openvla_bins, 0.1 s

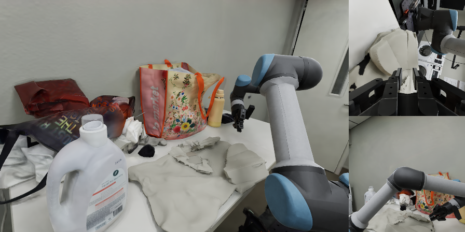R 342 59 907, -19 66 -72, 13 -71 -69, 20. Camera 446, 8 -94 -32

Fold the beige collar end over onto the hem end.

124 129 129 145 121 136 59
